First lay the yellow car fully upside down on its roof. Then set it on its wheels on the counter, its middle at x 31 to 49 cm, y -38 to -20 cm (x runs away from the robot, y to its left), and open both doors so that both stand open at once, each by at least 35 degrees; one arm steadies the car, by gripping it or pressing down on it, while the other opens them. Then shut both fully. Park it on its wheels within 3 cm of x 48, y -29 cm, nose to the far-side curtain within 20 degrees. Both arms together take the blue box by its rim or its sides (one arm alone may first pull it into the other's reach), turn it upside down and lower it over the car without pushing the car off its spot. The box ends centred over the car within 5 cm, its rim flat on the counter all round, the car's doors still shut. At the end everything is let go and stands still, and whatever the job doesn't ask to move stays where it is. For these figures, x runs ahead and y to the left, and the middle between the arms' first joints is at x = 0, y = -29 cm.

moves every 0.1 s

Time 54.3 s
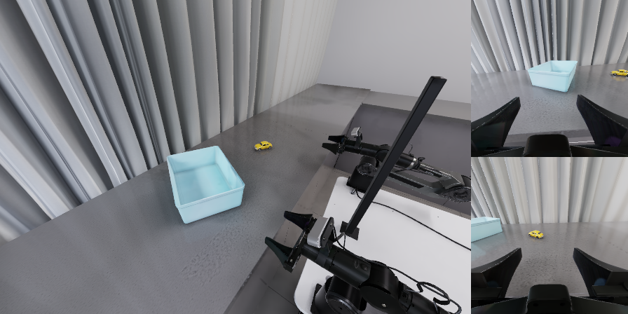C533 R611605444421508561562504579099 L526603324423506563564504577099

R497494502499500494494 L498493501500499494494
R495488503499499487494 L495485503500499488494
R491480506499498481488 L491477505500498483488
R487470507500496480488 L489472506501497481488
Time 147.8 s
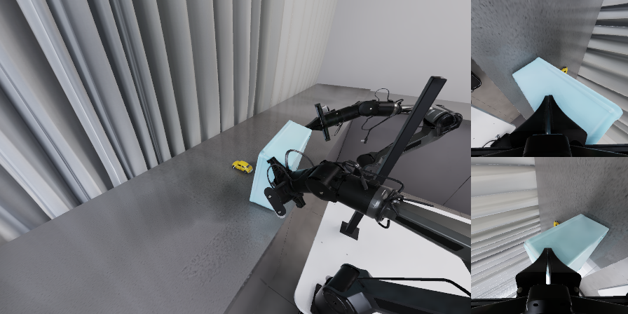C533 R572580427410543512538588470000 L530597359475567570444431546000

R487499500 L484479509507498510500
R489499503 L481479504507497510500
R493500506 L478480499507498509500
R494507506501500498500 L479472500512496514500
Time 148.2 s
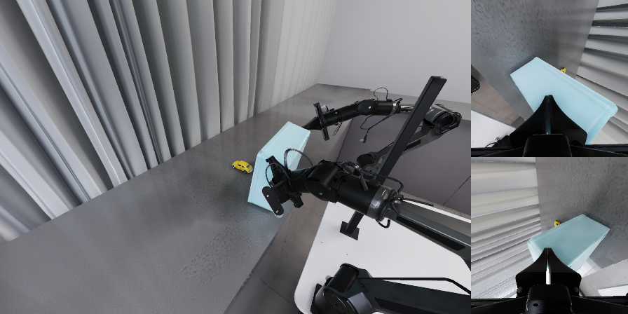C533 R571580426410542511537588470000 L528595358473564572447428545000

R493513505502500496500 L482464502517495519500
R492520506502501494500 L483461503520493522500
R491524507503501494500 L484462502521493523500
R491520504502501495500 L487471504516495517500
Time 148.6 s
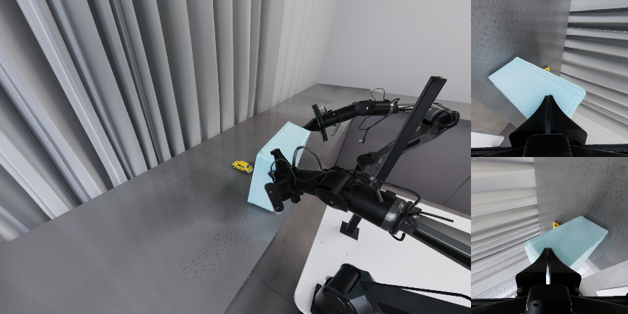C533 R570582427411544511540587471000 L526587359463548580457415531000

R491516500501500496500 L490479506511497512500
R493513500 L491486505507497508500
R494512500 L492487504506498507500
R495512500 L492487504505498506500
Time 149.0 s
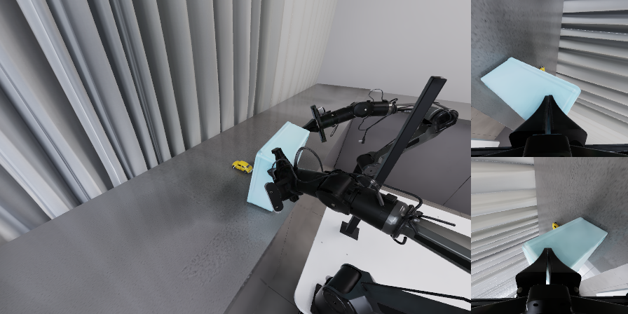C533 R569583427411545512540587472000 L526586360460542581461412527000

R495512499 L492487503505498507500
R495512499 L493487503505498506500
R495512499500499497500 L492487504505498506500
R497510499 L493487503505498506500
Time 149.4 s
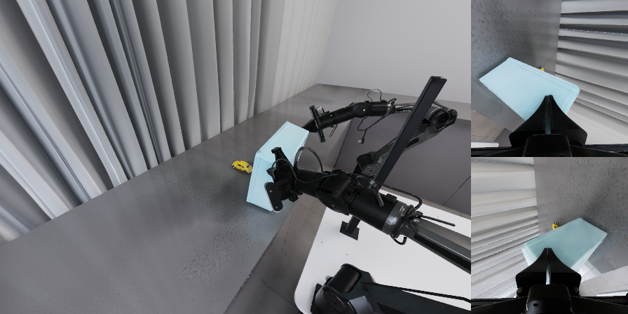C533 R568584428412545513541587473000 L525585360459541582462411525000

R499509498 L494489503504498505500
R500507498 L496492502503499503500
R500507498 L497494502502499502500
R501506498 L498495502
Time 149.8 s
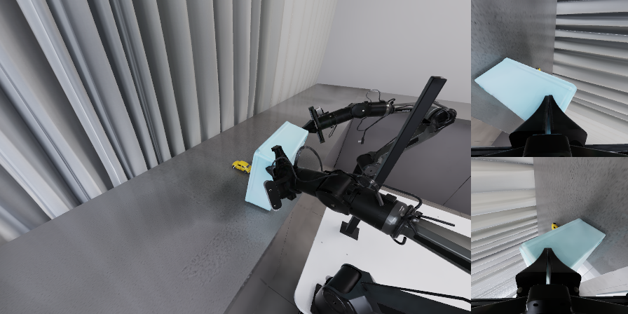C533 R568585428412546512541587473000 L524583360457538582464410523000

R501505498 L498496501
R501503499 L499497501
R500502499 L500497501
L500498501
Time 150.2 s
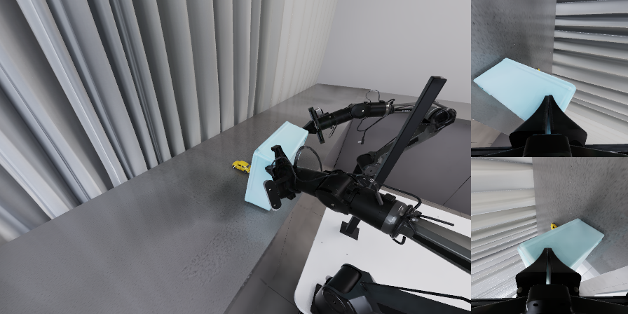C533 R568585428412546512542587473000 L524583360457537582464409522000

L500498500
L500498500
hold
hold
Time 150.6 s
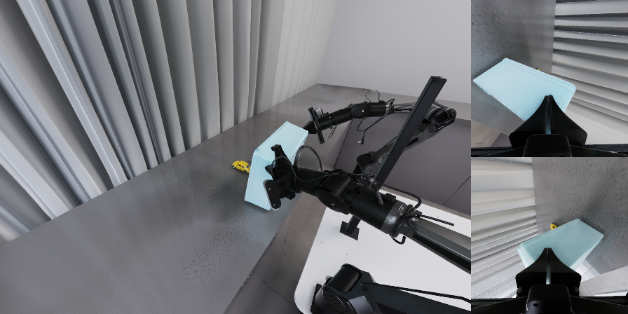C533 R568585428412546512542587473000 L524583360457537582465409522000

hold
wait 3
R504500504 L497500495
R507500509 L494500490
R510500515 L491501484
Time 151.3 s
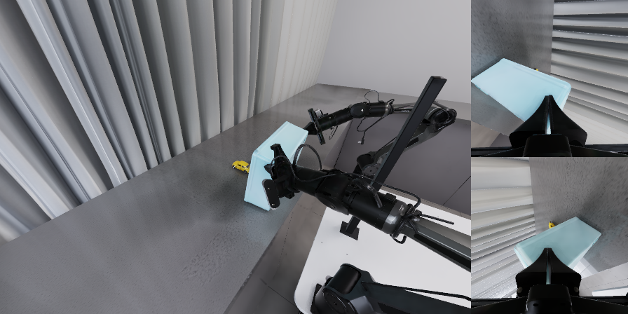C533 R568587427413548509544585473000 L523581360457535583465409521000

R512496521 L490503480
R509492518501502502500 L494506484
R507491512501502503500 L499507491
R505491508501502503500 L503509495498501498500
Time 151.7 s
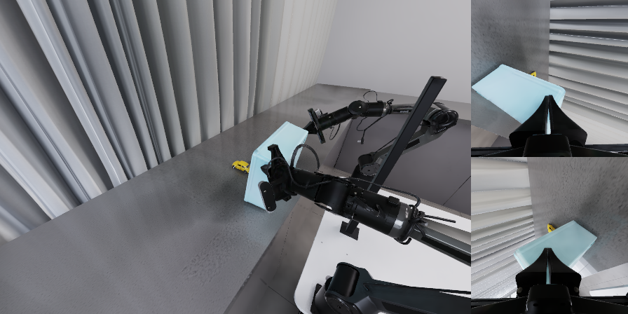C533 R570588431413549508545585473000 L520580357455533583468408520000

R505491507501503503500 L504510496498501497500
R504491506501503503500 L504510496498501497500
R504491506501503503500 L503510496498501497500
R503492506501503502500 L503510497498501497500
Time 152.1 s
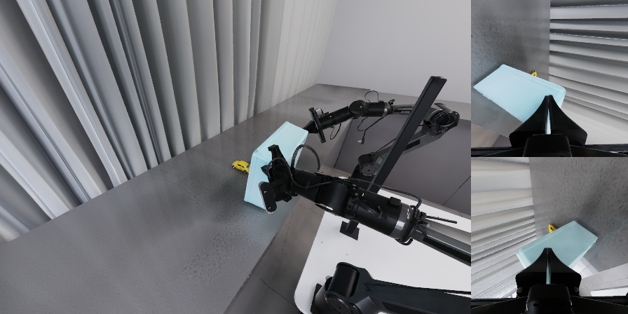C533 R571587431412547509543586472000 L520580356456534583467408521000

R502495505 L503509498499501497500
R501497504 L502506499
R500497502 L501503500
R500497501
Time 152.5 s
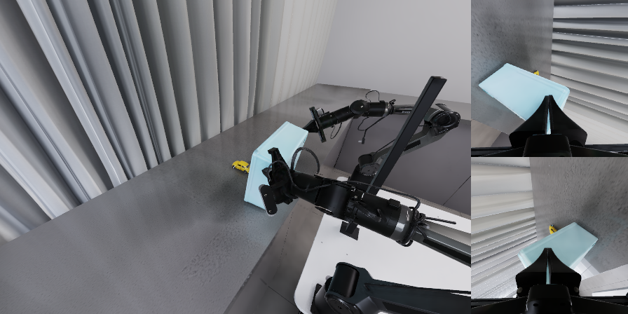C533 R571586432412547511543586472000 L521582356457536583466409522000

R499497500
R499498500
R499498500
R499498500
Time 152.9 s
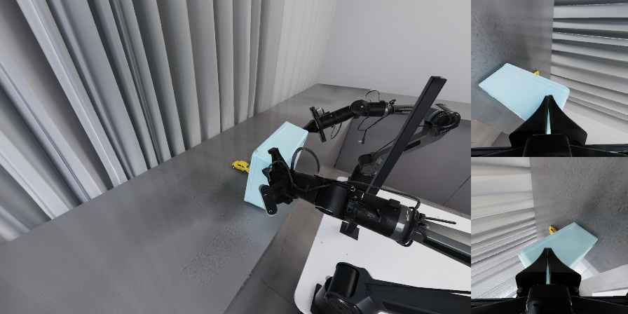C533 R571586432412547511543586472000 L521582356457536583466409521000

R499498500
R499498500
hold
hold
hold
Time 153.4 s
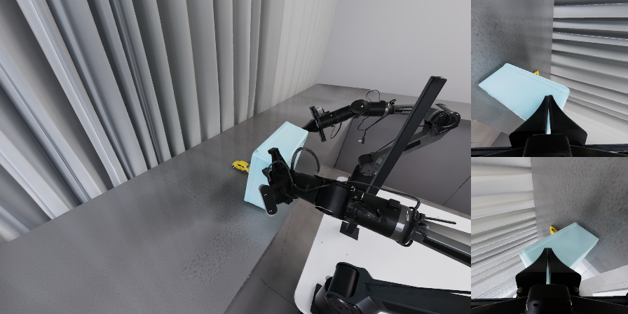C533 R571586432412547511542586472000 L521582356457536583466409521000

hold
R496500494501501500500 L503509505494497496500
R493499489502502500500 L506517508490496493500
R494499491501503500500 L504514508491495494500
R494500493500501501500 L500504510497496499500
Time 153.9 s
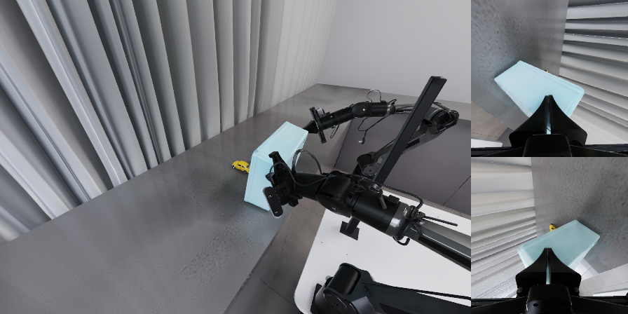C533 R570586429413547512543586473000 L524588356459548578458415530000

R492502493499499501500 L500496514502500502500
R491502490499497501500 L502491516504502502500
R491503488498497501500 L503491515504503502500
R493502489497498501500 L503490513505502501500
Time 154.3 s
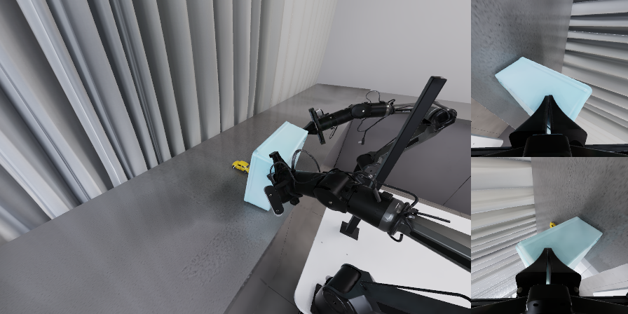C533 R568586427412546511542587473000 L526590359461549578456416531000

R495502489496498500500 L503489512505502501500
R496496487495497499500 L504483512504502499500
R496490486494496497500 L505477511503503497500
R500486484491495494500 L509472511502505494500
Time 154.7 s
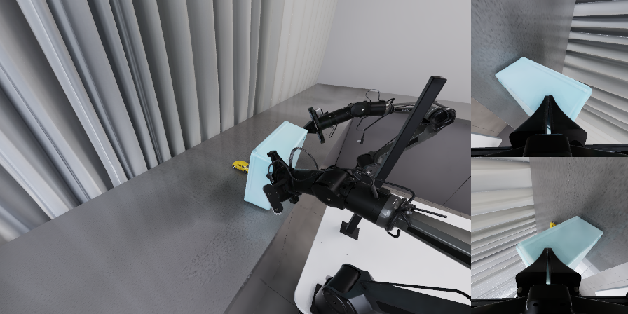C533 R568584427413548510544585470000 L525589359463552577452418532000

R504483482488494493500 L514471510501507492500
R507487480486493491500 L517473511500508489500
R508492479484493489500 L518475511500507486500
R504500481484494487500 L514483513498506486500
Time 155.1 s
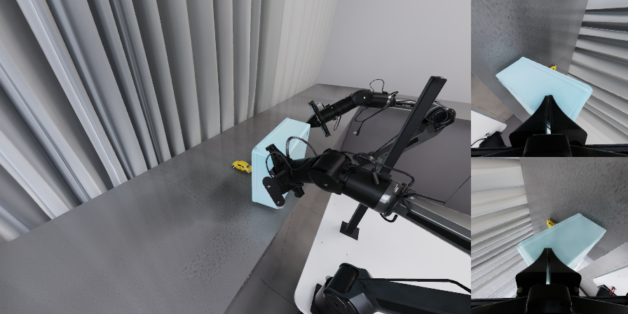C533 R570580427418557504552577463000 L527585359473561574444427540000

R501505482484494485500 L511488515497505485500
R494510486485496486500 L503494518497503487500
R489512489486497487500 L498497520497501488500
R483510492488497490500 L493498522498500491500
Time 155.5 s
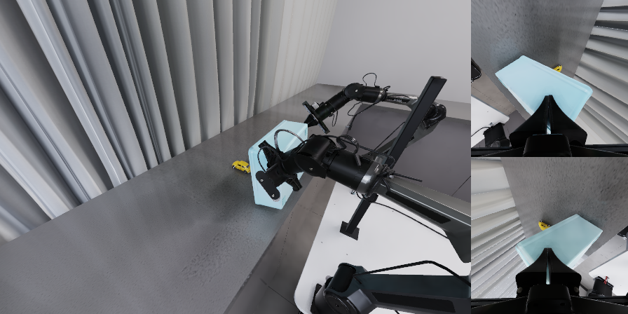C533 R568582429426568499561566456000 L525585362481569570436437545000

R480507494489496492500 L491498524497499492500
R479505495490495493500 L489497525497501494500
R478504495490495494500 L489496525498502495500
R486504492492495495500 L494497518499503496500
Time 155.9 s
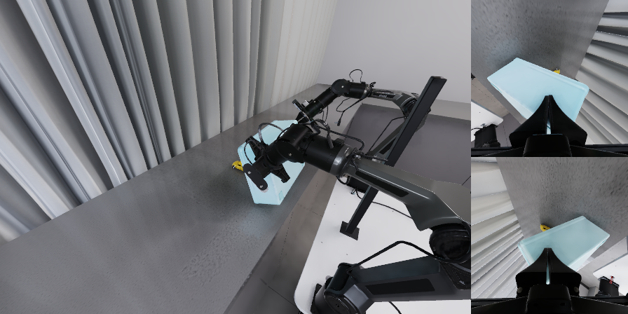C533 R560582435430571497563561453000 L517585368482573566432442545000

R493504489494495496500 L500498512500503498500
R499504484495495497500 L506497508500503498500
R502504482495495497500 L509497507501503498500
R503503481494495498500 L510497506501502498500
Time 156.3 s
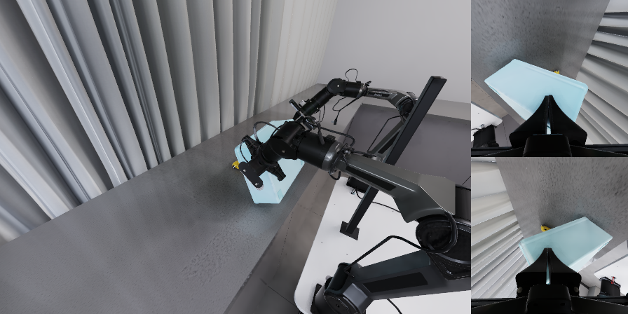C533 R559582436430572497564560453000 L515585369482574565432443546000

R503503481494495498500 L510497506501502499500
R503503481495495498500 L510497506501502498500
R503503481494495498500 L510497506501503499500
R503504482495496498500 L510497506502503499500
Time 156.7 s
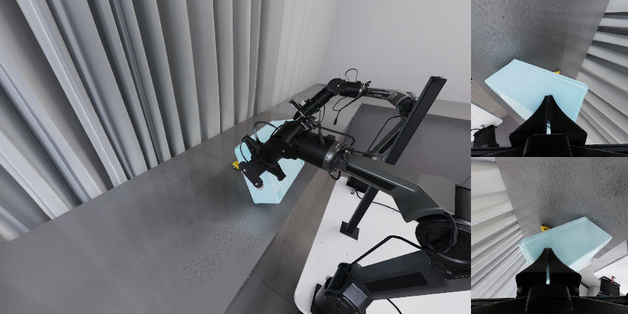C533 R559582436430572496564560453000 L515585369482574565432443546000

R503503483495496498500 L509497506502502499500
R503503483495496498500 L509497505502502498500
R503503483495496498500 L509497505502502498500
R503503483495496498500 L509497506
R503503483496496498500 L509497506502502499500
R502503483496496498500 L509497505502502499500
R502503483495496498500 L509497505502502498500
R503503483495496498500 L509497506502502498500
R503503483496496498500 L509497506502502498500
R502503483496496498500 L509497505502502499500
R494502486495496498500 L504496512502502498500
R486501488494495498500 L499495520502503497500
R475504496495495499500 L487498527503503499500
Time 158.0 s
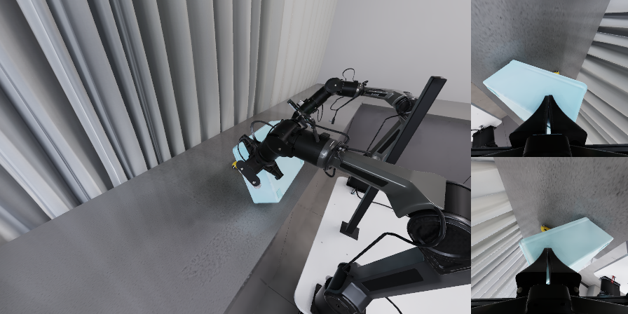C533 R557582437431572496565559452000 L514585370482575564432444547000

R467506502496495501500 L480500532504503500500
R460509507497495502500 L472503537505503501500
R454510511498496503500 L467505541505503502500
R451513514499496504500 L464508543505503502500
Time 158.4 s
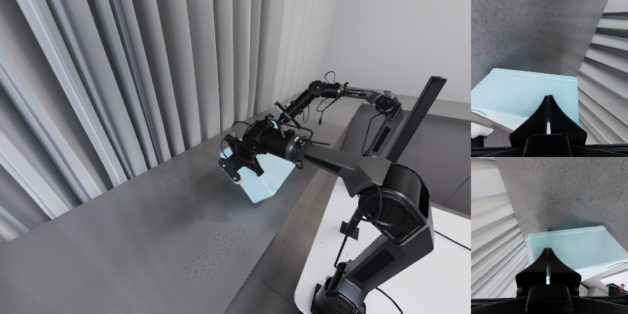C533 R544588447432573495566558453000 L500590380482575564432444547000

R449513515499496504500 L463509543506503503500
R451513514500497506500 L465510542507502504500
R453511513500497507500 L466509541507502505500
R457508510501497508500 L471506537508502506500
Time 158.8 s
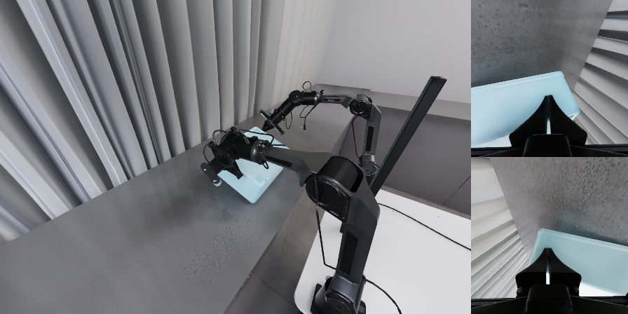C533 R529602457433574494567557453000 L485603391483576563433444548000

R461506508502497509500 L474505534508502506500
R468504504502498508500 L481502529508502505500
R473502501501498507500 L485500526507501505500
R478498497501498507500 L491496523507501505500
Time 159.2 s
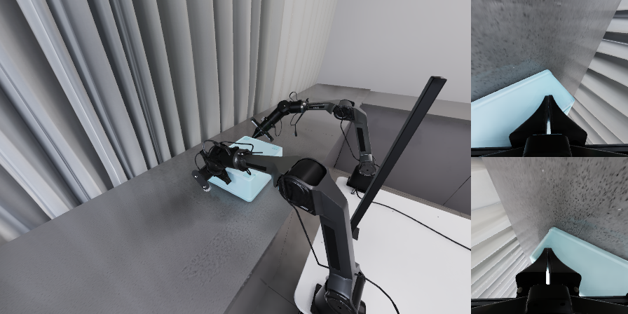C533 R519613464431573495566559454000 L475615398482574564433443548000

R481495495501497507500 L494493520507501505500
R486498492501497505500 L499495517506502504500
R490503489500496503500 L503498515504503503500
R493503488500496502500 L505498513503503502500
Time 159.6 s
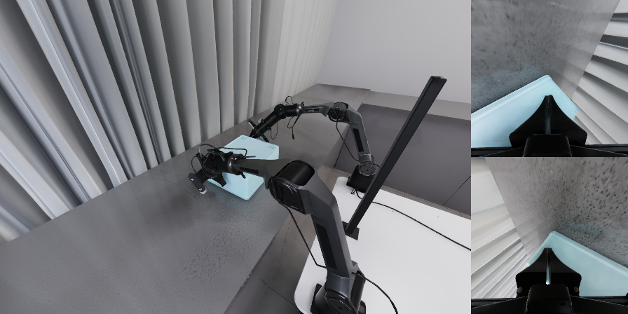C533 R515617467428570497563563454000 L471620401479572566434439545000

R494502487500496501500 L507497512503503502500
R497498488500496501500 L507492509503503502500
R499494488500496501500 L507488507503503503500
R500489487501496501500 L509484506502503502500
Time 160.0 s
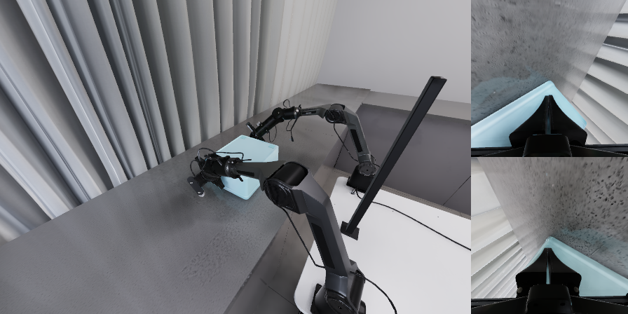C533 R514622468428570497563562454000 L469624402479571567435439545000

R500486486501497501500 L510481506502503502500
R501484485500497501500 L511480505502503502500
R501483485500497502500 L511479505502503502500
R501483486500497501500 L511479505502503502500
R501483485501497501500 L512478505502503502500
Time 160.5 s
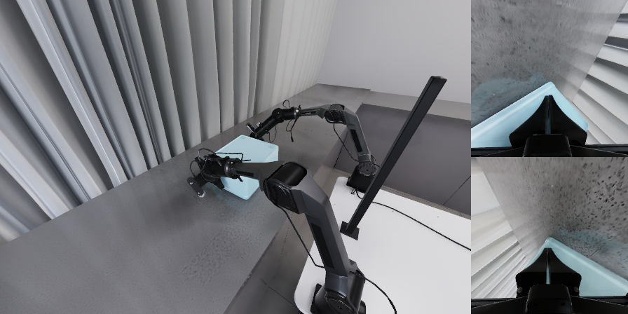C533 R514622469429570497563562454000 L469625402479572566435439545000

R501484486500497501500 L511480505502502502500
R501485487500497501500 L510481505502502502500
R499487488500497501500 L509483506503502501500
R499491490 L508488506
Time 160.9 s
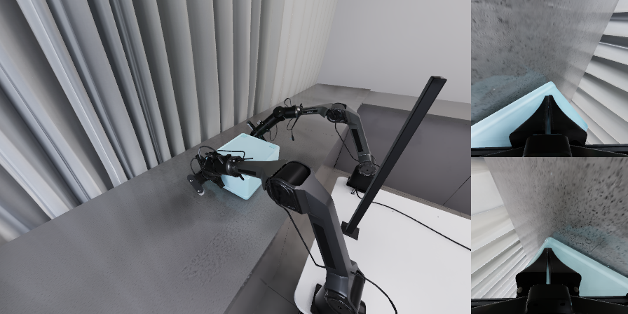C533 R514619468428569498563564455000 L469621401478571567437437545000

R498496491 L508493506
R498498491 L507496506
R498498491 L507496506
R498499491 L507496506
R498499491 L507496506
R498499491 L507496506
R498499491 L507496506
R498499491 L507496506
R498499491 L507496506
R498499491 L507496506
R498499491 L507496506
R502498500500499500500 L501495499501500500500
R506498509501500501500 L494495492
R516492517 L490490479
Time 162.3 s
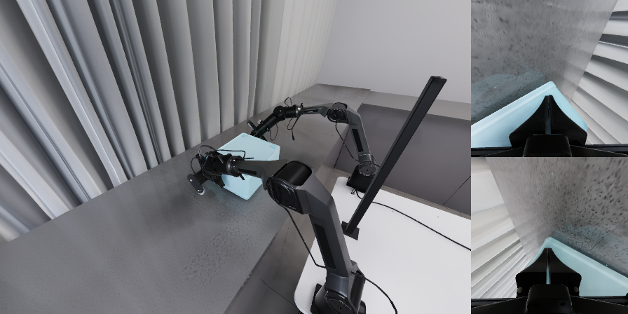C533 R515619468428569497564564457000 L470621401479571567437438546000

R526487526 L486485467
R541472528 L488471451502498502500
R553460533502504503500 L489462438501496504500
R562454532504506504500 L495457430501494505500
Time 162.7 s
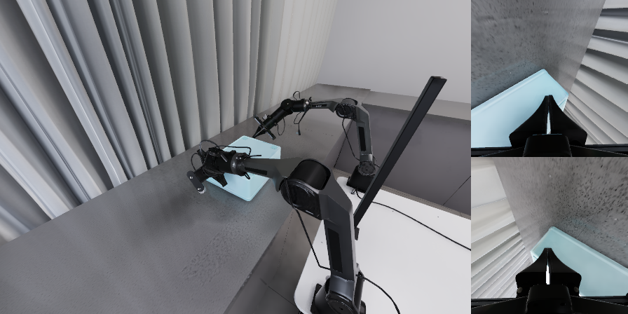C533 R525608466427568492565564459000 L474608392482569571440436547000

R565452526505506505500 L502456430502493506500
R546471523504506503500 L497475449501494504500
R526491524502506501500 L488494467500494502500
R512506526501506499500 L481509479499494499500
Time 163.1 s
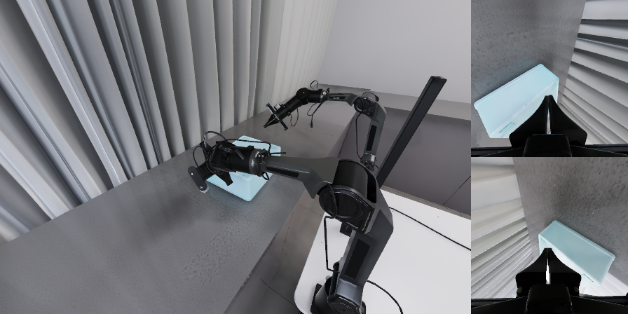C533 R537595465424565494561569462000 L479595381478565573443431545000

R509512527500506499500 L479515482498494498500
R509512528500506499500 L479514483498494499500
R508512528500507499500 L478514484498494499500
R506509524500506499500 L481513487499494499500
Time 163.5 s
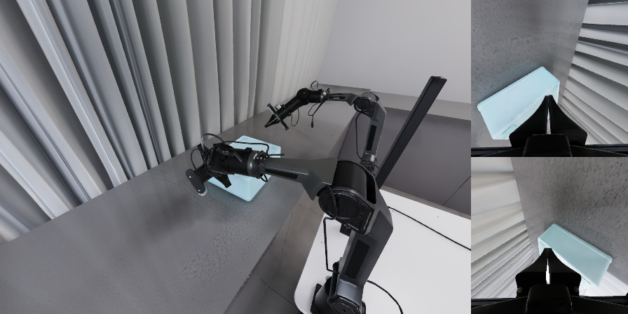C533 R539596469424565496561568460000 L477597378477566572441432544000

R503507516500504499500 L487510492499496500500
R501505510 L492506496
R500502505 L496501499
R499500503
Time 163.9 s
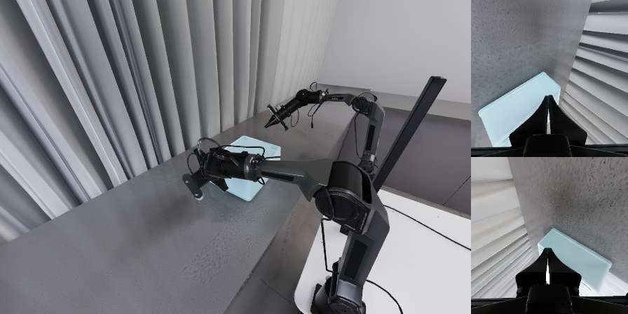C533 R539598472425566498560568458000 L474599376475567570440432543000

hold
hold
hold
R500498500
R500498500
R500498500
R500498500
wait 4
R508492497500500501540 L505492494501500500540
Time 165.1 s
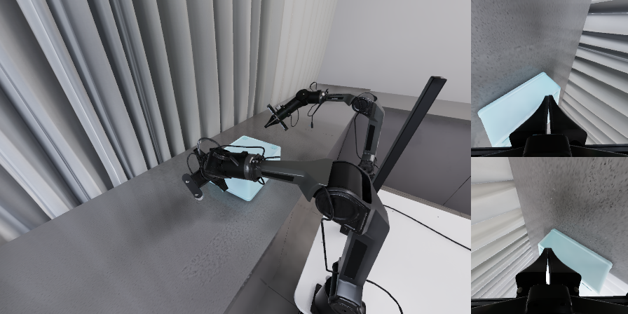C533 R539598472425566498560568458007 L474599376475566570440432543006

R515485495501500502540 L510485487501500501540
R522479492502501502540 L515479482501499503540
R524479489503501501540 L518474481500499504540
R522483488503501500540 L517478483500499504540
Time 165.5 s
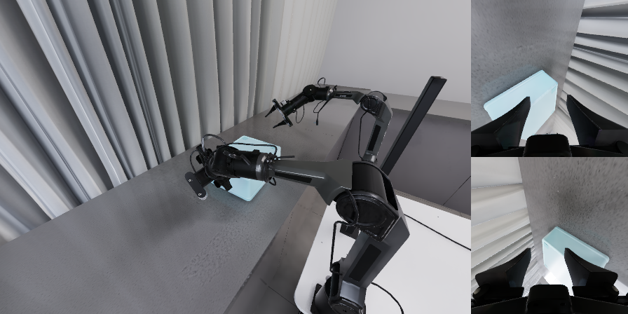C533 R545590471422563502557572460072 L478592372471564571442429540071

R520488490502502500535 L515482484499498503535
R514497493501501499519 L510491489498499501519
R508503496499500498506 L505497493498499500506
R504507498 L503502496
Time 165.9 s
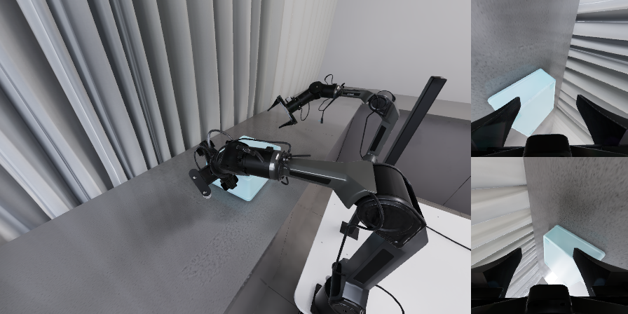C533 R548586469422562505556573461099 L480588369468563571443428539098

R503508499 L502503497
R502507499 L502502498
R501507499 L501501498
R501507499
